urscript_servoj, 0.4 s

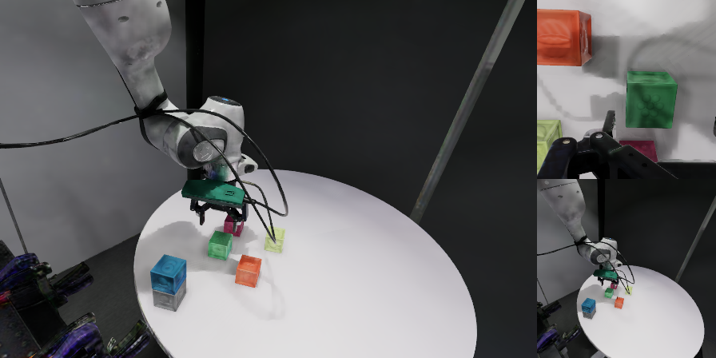R joints -11 30 4 -125 -1 156 -34, 558 -68 96, 2 1 -100, -46 89 0, 88. Camera 120 -480 573, 75 47 -46, 59 -80 13
servoj([-0.1957, 0.5212, 0.0637, -2.1730, -0.0260, 2.7173, -0.5922])
rq_move(1)

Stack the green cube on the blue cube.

servoj([-0.1754, 0.5782, 0.0461, -2.1073, -0.0510, 2.6896, -0.5680])
rq_move(0)
